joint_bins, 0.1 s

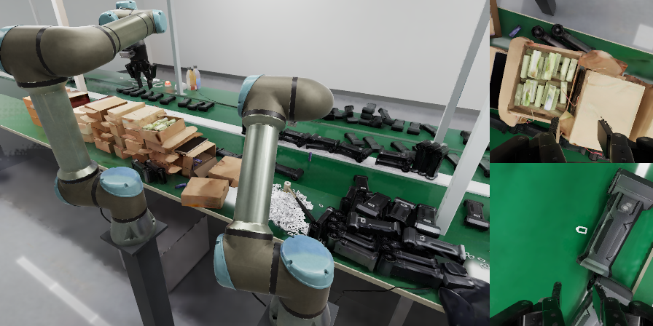R joints 109 -47 67 -116 -84 -89, 691 103 95, 6 12 -99, -94 -33 -10, 37. L joints 112 -92 85 -88 -91 8, 410 609 392, 8 1 -100, -26 97 -1, 44. Camera -440 -410 710, 75 45 -49, 51 -86 0

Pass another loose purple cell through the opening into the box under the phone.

128 138 111 135 109 121 119 128 128 128 128 128 128 128
